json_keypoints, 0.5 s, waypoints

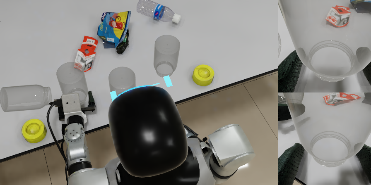R 327 -5 13, 79 54 -28, 56 -83 -1, 74. L 381 140 27, 95 -13 -29, -14 -99 0, 72. Camera -213 107 967, 50 -15 -85, -28 -96 0
{"right": {"points": [232.0, -70.4, 47.2, 300.7, 33.4, 13.9, 353.4, -44.1, 13.0]}, "left": {"points": [267.7, 156.3, 61.6, 375.1, 94.7, 26.8, 387.7, 186.0, 26.4]}}

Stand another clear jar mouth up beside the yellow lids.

{"right": {"points": [240.0, -65.8, 46.2, 311.4, 34.8, 13.5, 359.7, -37.3, 12.6]}, "left": {"points": [267.6, 156.4, 61.7, 375.5, 97.4, 27.6, 387.2, 182.9, 26.3]}}
